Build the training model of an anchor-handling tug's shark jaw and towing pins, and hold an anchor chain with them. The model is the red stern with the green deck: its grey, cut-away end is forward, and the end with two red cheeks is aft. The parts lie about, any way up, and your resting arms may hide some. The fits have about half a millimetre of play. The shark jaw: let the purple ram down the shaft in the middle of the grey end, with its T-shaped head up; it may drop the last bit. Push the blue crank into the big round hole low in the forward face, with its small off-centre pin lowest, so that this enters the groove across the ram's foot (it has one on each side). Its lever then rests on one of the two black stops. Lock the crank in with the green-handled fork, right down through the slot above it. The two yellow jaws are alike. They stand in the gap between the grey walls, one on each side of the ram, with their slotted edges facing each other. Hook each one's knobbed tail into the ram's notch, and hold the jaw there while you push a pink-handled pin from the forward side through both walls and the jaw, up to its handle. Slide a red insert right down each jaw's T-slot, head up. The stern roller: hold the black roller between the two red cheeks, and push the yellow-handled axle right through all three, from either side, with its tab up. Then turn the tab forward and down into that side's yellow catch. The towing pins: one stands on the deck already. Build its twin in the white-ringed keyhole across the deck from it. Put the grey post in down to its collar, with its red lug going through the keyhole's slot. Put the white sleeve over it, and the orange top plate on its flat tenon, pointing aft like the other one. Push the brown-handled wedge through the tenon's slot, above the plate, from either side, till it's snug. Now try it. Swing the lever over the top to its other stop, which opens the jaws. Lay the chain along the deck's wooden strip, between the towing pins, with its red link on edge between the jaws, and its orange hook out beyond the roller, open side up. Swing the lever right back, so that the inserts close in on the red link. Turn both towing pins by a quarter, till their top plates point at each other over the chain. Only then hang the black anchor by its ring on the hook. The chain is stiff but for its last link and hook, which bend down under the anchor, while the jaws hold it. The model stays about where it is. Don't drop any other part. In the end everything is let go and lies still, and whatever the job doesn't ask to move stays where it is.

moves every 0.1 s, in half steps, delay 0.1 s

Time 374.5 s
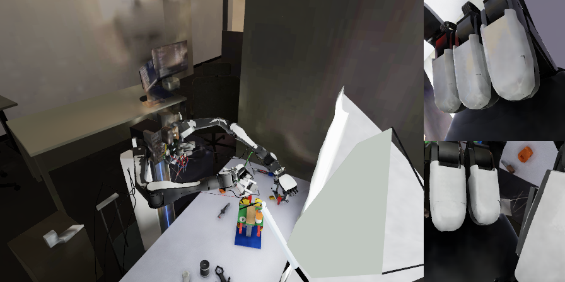C532 R540713477527596494482499402033 L598764513453577456569500427020

R498492502492490490540 L500468498498504500490
R495484503489486483540 L495448493498514500490
R492478507486482479536 L494436490498524502490
R492480507486484481527 L483432482500526500490
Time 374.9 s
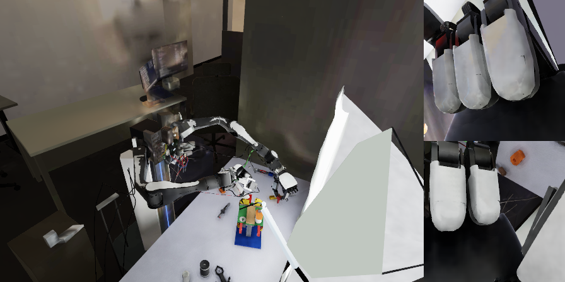C532 R540712477533594491487494401065 L596760512451576458566501425020

R492484507487486483517 L477436474500524498490
R494484507487486483511 L470436471498524500490
R497490505492490490507 L482460482498516500490
R497490505492490490506 L480462481500514498490
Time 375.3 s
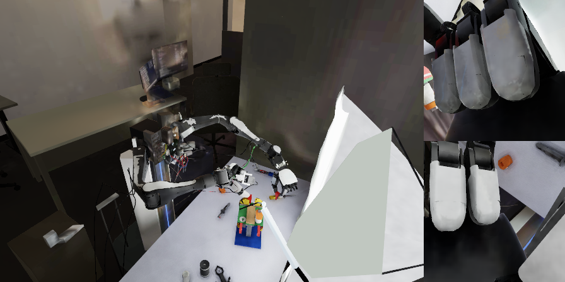C532 R539709478546587486497486401086 L591748507443575466552501414020

R499488506491488486505 L471454475502516500490
R496486507489486483500 L463440463498520502490
R496486507487486483500 L463440463498520500490
R498488508487486483500 L463444465498520498490
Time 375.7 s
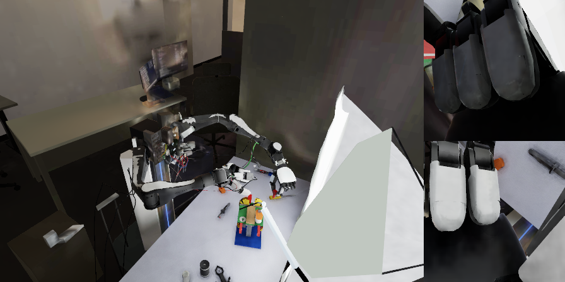C532 R539707479557581484504478402088 L585738501438574474541502409020

R498488508489486483500 L463444463498520498490
R496490507489486483500 L460446460498520500490
R496492507487486485500 L458448458498520500490
R496492507487488485500 L456450458500520500490
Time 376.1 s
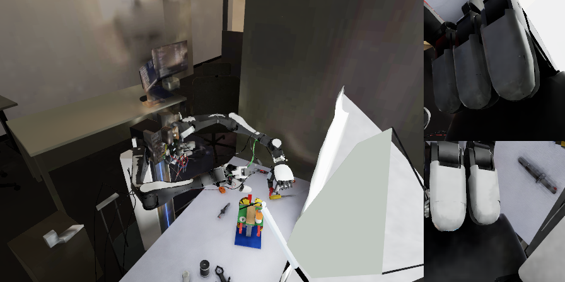C532 R539705480568572484510469405088 L577728494435573481530502405020

R499494506492492490500 L470466469500514500490
R499492506494490490500 L468464466498516500490
R501490506491488486500 L463458465500518500490
R500490508487486483500 L456448458498520502490
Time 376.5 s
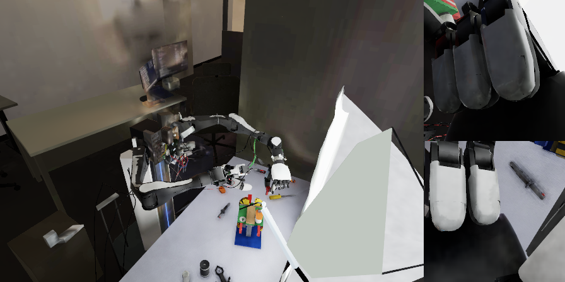C532 R539703481575565485515462409088 L571721489433573488520502402020

R499494506492492490500 L470466469498514500490
R499494506494492490500 L468468468498516500490
R500490508489488483500 L463462463500520502490
R500492508487486483500 L458454458500524502490
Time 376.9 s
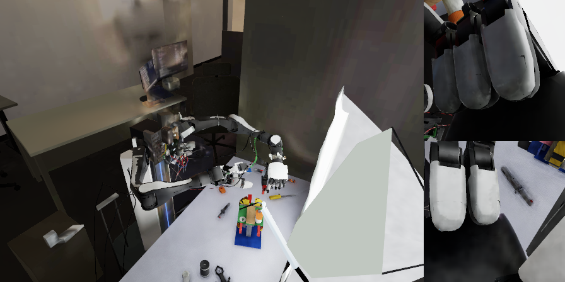C532 R539702483582556487517454413088 L564714483431572495509502400020

R500490510486484481500 L453462453498530502490
R500488510484482478500 L453472455497534503490
R501492506491488486500 L468484468499524504490
R501494506491488486500 L480500479500518502490
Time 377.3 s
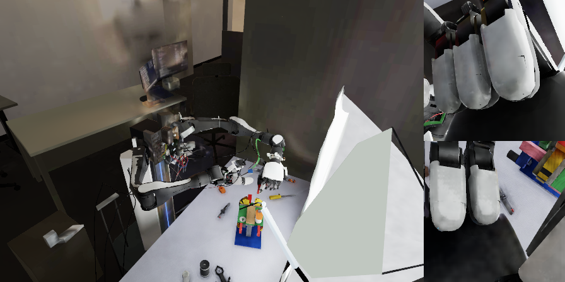C532 R539699484590543492519443420088 L557708476430571508490501400020

R500492510484484478500 L485514486500518502490
R502490511481482475500 L497518497502510502490
R504490511483480476500 L502516502
R504488511483480476500 L502512502
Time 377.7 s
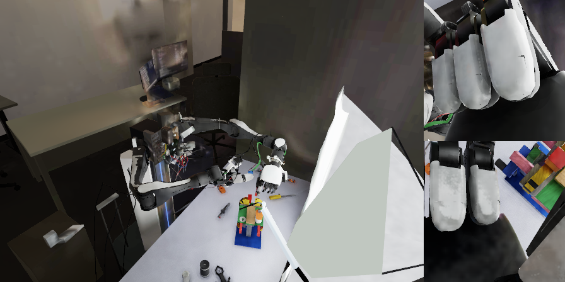C532 R539698486595530498519433428088 L555709474430570514481501402020

R502490511482480478500 L500512502
R502488509482482478500 L500508502
R505486507486486481500
R505488507489488483500
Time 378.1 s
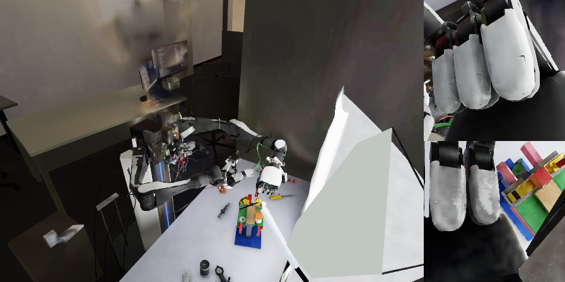C532 R539695488599512511516421441088 L555711474430570515481501402020

R503488507490488481500
R503488507486486481500
R503492505490490488500
R503492503494492490500
